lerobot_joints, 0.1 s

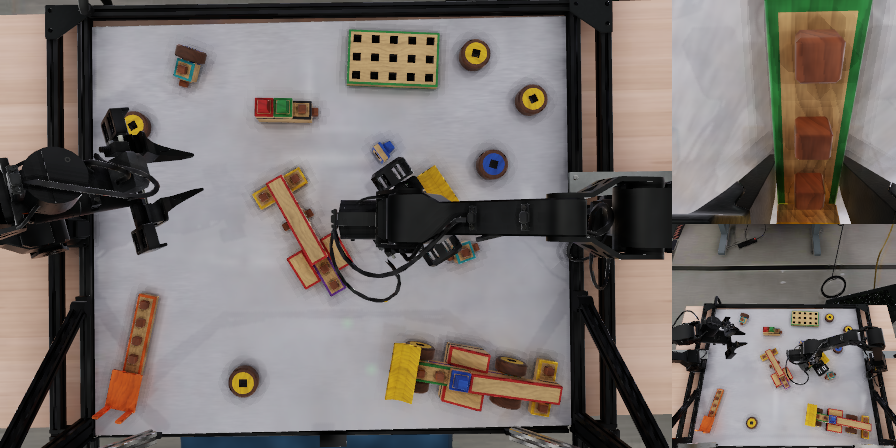R joints -1 115 74 -62 8 -33, 32 -156 15, 14 -22 -97, 84 55 0, 31. L joints 15 48 42 -32 0 0, 73 189 203, 21 -77 -60, 96 26 0, 45. Camera 0 -11 858, 0 0 -100, -1 -100 0
{"right_j1.pos": -1.1, "right_j2.pos": 114.7, "right_j3.pos": 74.2, "right_j4.pos": -62.2, "right_j5.pos": 8.5, "right_j6.pos": -33.3, "right_grip.pos": 39, "left_j1.pos": 15.3, "left_j2.pos": 48.0, "left_j3.pos": 42.3, "left_j4.pos": -32.4, "left_j5.pos": -0.3, "left_j6.pos": -0.2, "left_grip.pos": 56}

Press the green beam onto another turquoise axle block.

{"right_j1.pos": -0.9, "right_j2.pos": 113.6, "right_j3.pos": 74.9, "right_j4.pos": -63.8, "right_j5.pos": 8.6, "right_j6.pos": -33.7, "right_grip.pos": 0, "left_j1.pos": 15.3, "left_j2.pos": 48.0, "left_j3.pos": 42.3, "left_j4.pos": -32.3, "left_j5.pos": -0.3, "left_j6.pos": -0.2, "left_grip.pos": 57}
